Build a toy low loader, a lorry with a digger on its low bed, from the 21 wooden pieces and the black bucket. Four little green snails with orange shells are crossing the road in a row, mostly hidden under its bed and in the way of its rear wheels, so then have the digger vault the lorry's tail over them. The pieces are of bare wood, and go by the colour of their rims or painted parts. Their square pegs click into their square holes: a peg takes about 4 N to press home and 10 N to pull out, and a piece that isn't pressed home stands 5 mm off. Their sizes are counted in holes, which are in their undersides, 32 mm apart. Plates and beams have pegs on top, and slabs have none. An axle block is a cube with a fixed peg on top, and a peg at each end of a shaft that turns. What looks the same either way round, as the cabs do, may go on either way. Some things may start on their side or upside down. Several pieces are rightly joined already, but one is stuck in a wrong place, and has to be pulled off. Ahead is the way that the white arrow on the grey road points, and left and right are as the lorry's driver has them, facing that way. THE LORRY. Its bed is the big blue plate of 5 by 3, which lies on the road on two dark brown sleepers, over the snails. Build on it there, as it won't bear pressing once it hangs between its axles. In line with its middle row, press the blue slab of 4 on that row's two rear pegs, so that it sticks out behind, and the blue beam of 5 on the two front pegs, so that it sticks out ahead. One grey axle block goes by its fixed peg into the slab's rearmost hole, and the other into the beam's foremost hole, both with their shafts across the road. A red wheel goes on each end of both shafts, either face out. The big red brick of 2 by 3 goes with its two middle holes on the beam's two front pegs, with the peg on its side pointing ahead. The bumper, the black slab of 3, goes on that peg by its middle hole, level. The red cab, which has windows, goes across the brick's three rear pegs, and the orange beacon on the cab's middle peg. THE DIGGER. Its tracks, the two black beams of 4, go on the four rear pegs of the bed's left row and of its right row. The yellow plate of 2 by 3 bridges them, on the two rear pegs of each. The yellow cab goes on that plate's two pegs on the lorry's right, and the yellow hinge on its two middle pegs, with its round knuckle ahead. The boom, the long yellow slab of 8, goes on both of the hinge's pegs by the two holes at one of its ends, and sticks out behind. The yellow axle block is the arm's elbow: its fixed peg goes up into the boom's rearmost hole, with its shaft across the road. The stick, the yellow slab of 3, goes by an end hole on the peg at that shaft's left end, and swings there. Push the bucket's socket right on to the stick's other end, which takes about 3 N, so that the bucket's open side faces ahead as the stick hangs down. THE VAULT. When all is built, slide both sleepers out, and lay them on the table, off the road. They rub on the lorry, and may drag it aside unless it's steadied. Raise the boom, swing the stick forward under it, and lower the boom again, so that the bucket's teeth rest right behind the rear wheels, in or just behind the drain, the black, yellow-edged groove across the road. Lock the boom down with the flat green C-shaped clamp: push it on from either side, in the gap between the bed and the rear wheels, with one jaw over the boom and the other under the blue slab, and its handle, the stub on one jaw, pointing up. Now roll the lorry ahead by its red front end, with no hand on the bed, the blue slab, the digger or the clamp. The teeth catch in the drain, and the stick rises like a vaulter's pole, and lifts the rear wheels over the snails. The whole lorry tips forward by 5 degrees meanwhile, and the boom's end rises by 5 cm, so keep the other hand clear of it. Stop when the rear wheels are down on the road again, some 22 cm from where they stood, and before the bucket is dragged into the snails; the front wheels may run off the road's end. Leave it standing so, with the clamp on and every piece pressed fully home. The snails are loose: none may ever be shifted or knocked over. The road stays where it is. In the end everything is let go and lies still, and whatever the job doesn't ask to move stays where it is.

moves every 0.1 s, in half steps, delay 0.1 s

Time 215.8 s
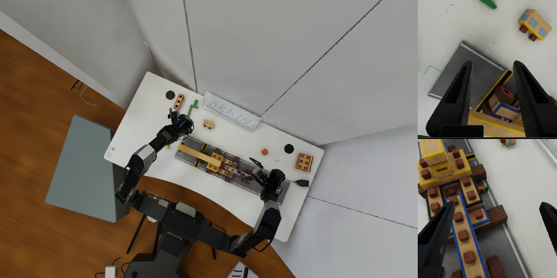C584 R550823247435539566573508567094 L465820299517594529596477516046

R574512503491524496500 L471522547512518508500
R576512503491526496500 L471522547512520508500
R574514501491524496500 L471522547510518508500
R574514501491524496500 L471522547510518508500
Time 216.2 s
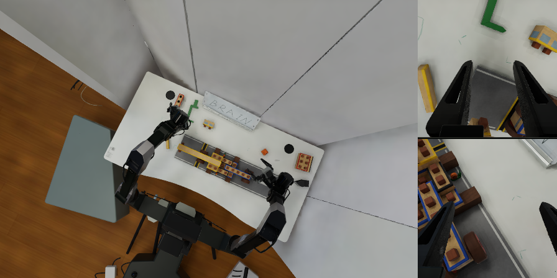C584 R564825247448544573583509555094 L460824307517592534598482500046

R576514501489524496500 L471524549512520508500
R574514501489524496500 L471524547510518508500
R576514501491524498500 L471524547510518508500
R576514501491524496500 L471524549512520508500
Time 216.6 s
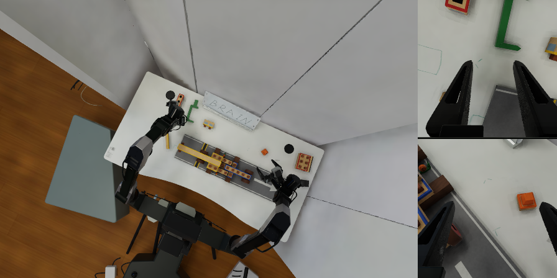C584 R578826247461550577591509540094 L456827316517591539598488484046

R573516499489524496500 L471522547512518508500
R574514501489524498500 L468524545510518508500
R576514501491524496500 L471526547510520508500
R576514501491524496500 L471526547510518508500
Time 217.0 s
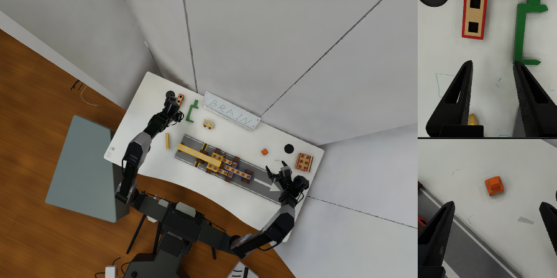C584 R593828247475556579597508524094 L451831325519588543595496468046

R573516499491524498500 L479536537507510505500
R576516501491526496500 L489542529504504501500
R573516499489524496500 L496546519502504502500
R573516499489522498500 L496532511
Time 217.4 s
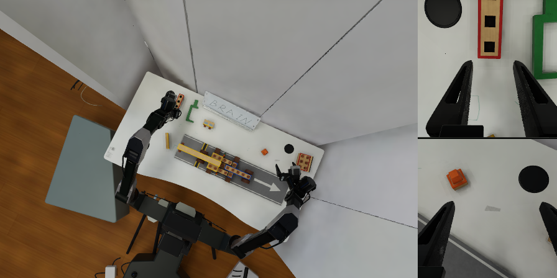C584 R607830247490561579599507507094 L449837330520586546593499462046

R578514501491524498500 L495516505
R575516499491524496500 L496502503
R573518499489524496500 L496498503
R575518499489526496500 L497496505
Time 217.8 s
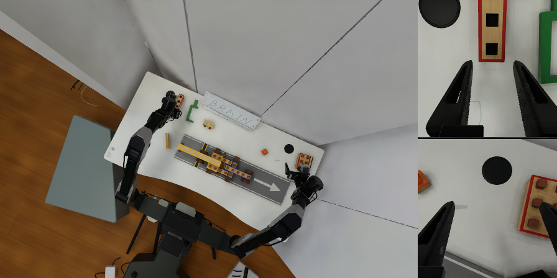C584 R621832247504566575600504491094 L449840330519587545592499462046

R567516499491522498500 L498496502
R561518498493518497500 L498496502
R555518499493518497500 L499496504
R547516501494516499500 L498496502
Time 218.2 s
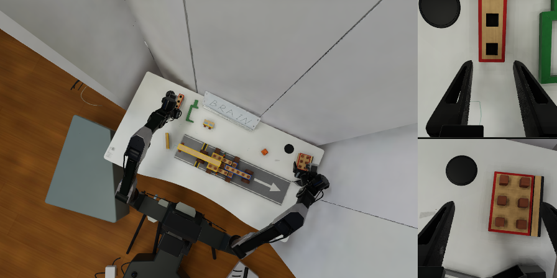C584 R633834247516568571597501477094 L449840330519587545592499462046

R535514501494512499500 L498496502
R523518503496506499500 L498496502
R513522505 L499496504
R509526504498504502500 L498496502
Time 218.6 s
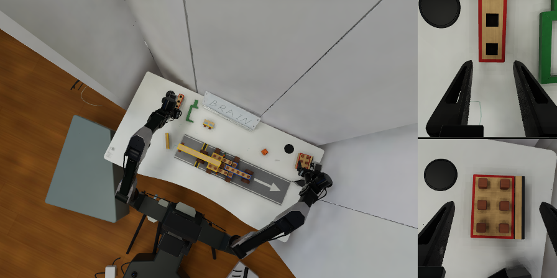C584 R638836248520570569596500473094 L449840330519587545592499462046

R507524505 L498496502
R506520507 L498496502
R506518509 L496496503
R507516507498502498500 L498496502
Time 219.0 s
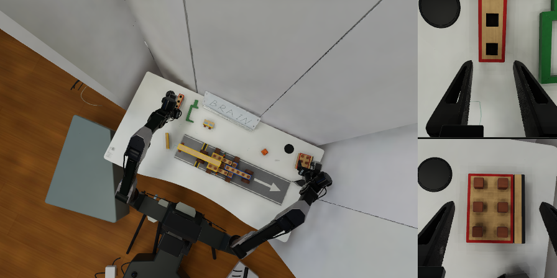C584 R640839249520570569596501472094 L449840330519587545592499462046

R505514505 L498496502
R501510504 L499496504
R496506503 L498496502
R496504503 L498496502
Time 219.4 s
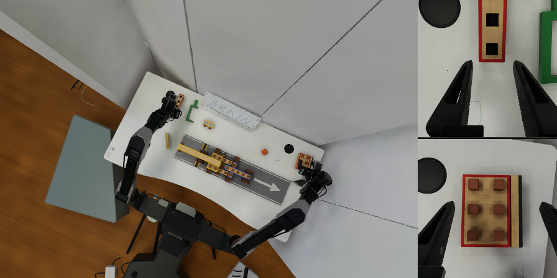C584 R641840249521570568596500471094 L449840330519587545592499462046

R496502503 L498496502
R496502503 L498496502
R496502503 L498498502
R497500505 L498496502
R496502503 L498496502
R496502503 L498498502
R496502503 L498496502
R496502503 L498496502
R496502503 L498496502
R496502503 L498496502
R496502503 L498496502
R496502503 L498496502
R498502502 L498496502
L499496504
L498496502
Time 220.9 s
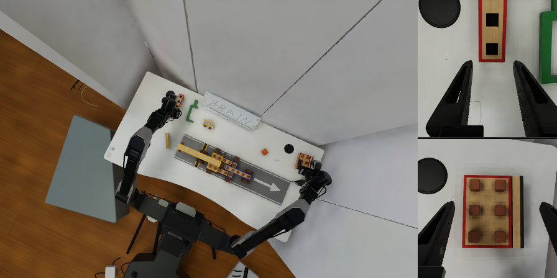C584 R640841249521571568596500471094 L449840330519587545592499462046

L498496502
L498496502
L498496502
L498498502
L498496502
L498496502
L498496502
R500516508 L501516506
R499532515 L504534509
R499542516 L504544511
R501544514 L502550508
R504536511 L500540508
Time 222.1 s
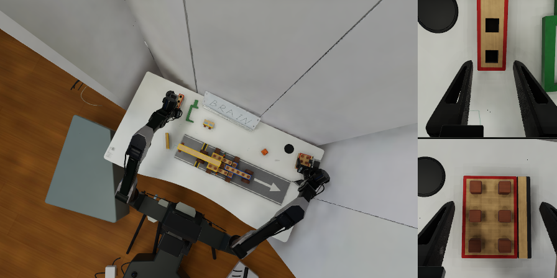C584 R640846252521571567596500471094 L450846332519587546592499462046

R502530512 L500530508
R502524510 L499514506
R502518508 L499504504
R501510506498500500460 L499498504500500500460
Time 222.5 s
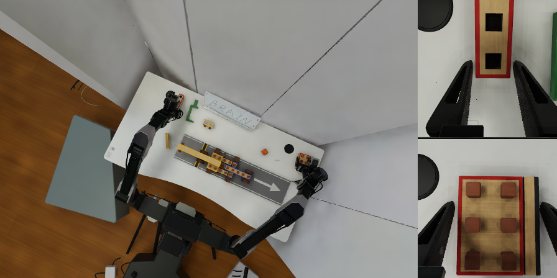C584 R641851254521571567596500471094 L450850332519587545592500462046

R501504504498500500460 L499498504502500500460
R500500502500498500460 L499498504502500500468
R500500502502498500460 L499498504500500500470
R500500500500500500460 L498498502500500500470
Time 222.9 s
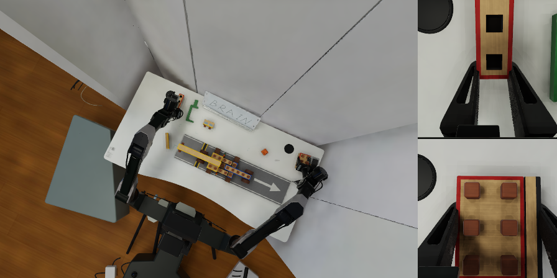C584 R641851254521572567596500470079 L450850333519587545592499462031

R500500500500500500460 L498498502500500500470
R500490500 L498490502
R502480500 L498480502
R502462498 L499462504
